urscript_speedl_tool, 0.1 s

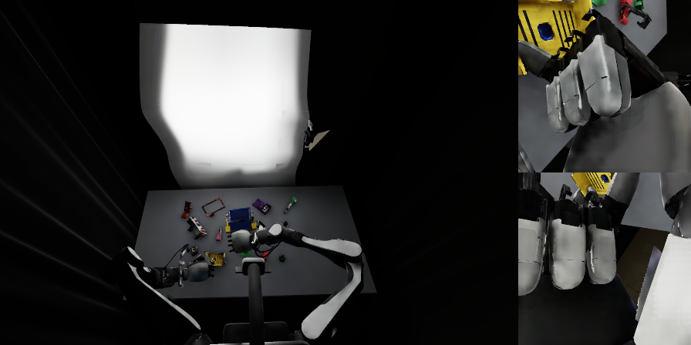R -38 1081 418, 0 100 2, 100 0 10, 22, tips 32 98 74, 33 51 79, 25 75 10, 40 75 -2, 55 74 -17. L -239 1151 359, 2 96 26, 100 0 -7, 3, tips 35 -86 65, 34 -56 67, 16 -73 11, 30 -72 -4, 44 -72 -18. Camera 1192, 2 79 62, 100 -3 0

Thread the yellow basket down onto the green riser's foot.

speedl(in_tool([0.000, 0.000, 0.000, 0.00, 0.00, 0.00]), a=5) # right
rq_move(170) # right
set_thumb([0.000, 0.000, 0.000]) # right
set_index([0.000, 0.000, 0.000]) # right
set_middle([0.000, 0.000, 0.000]) # right
set_ring([0.000, 0.000, 0.000]) # right
set_little([0.000, 0.000, 0.000]) # right
speedl(in_tool([0.004, 0.007, -0.028, -0.04, 0.00, 0.01]), a=5) # left
rq_move(255) # left
set_thumb([0.000, 0.000, 0.000]) # left
set_index([0.000, 0.000, 0.000]) # left
set_middle([0.000, 0.000, 0.000]) # left
set_ring([0.000, 0.000, 0.000]) # left
set_little([0.000, 0.000, 0.000]) # left
